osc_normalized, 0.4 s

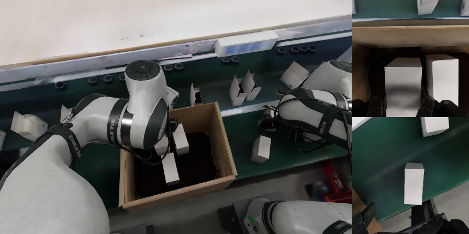R 290 -390 191, -12 9 -99, -52 -85 -1, 81. L 363 54 244, -2 -1 -100, -2 -100 1, 48. Camera 127 42 852, 44 -9 -89, -21 -98 0

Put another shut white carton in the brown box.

[-0.011, -0.046, -0.043, 0.000, 0.000, 0.000, -0.80, -0.002, -0.011, -0.073, 0.001, 0.001, 0.008, -0.09]
